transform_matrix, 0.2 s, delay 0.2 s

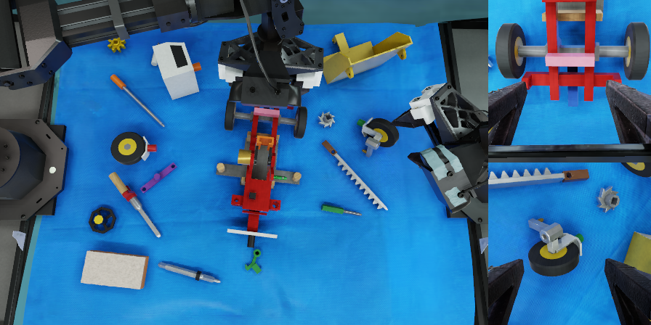R 24 -249 140, 20 38 -90, 73 55 39, 62. L 103 -26 134, -24 -4 -97, 10 99 -7, 61. Camera -136 20 657, 23 -1 -97, 1 -100 1
right matrix: -0.650 0.734 0.198 0.024 0.742 0.555 0.376 -0.249 0.166 0.392 -0.905 0.140; gripper: 0.062
left matrix: -0.965 0.105 -0.240 0.103 0.118 0.992 -0.041 -0.026 0.234 -0.068 -0.970 0.134; gripper: 0.061

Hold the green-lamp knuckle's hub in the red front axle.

right matrix: -0.673 0.721 0.168 0.033 0.740 0.651 0.170 -0.254 0.013 0.239 -0.971 0.129; gripper: 0.063
left matrix: -0.983 -0.078 -0.163 0.056 -0.039 0.973 -0.229 -0.034 0.177 -0.219 -0.960 0.183; gripper: 0.052
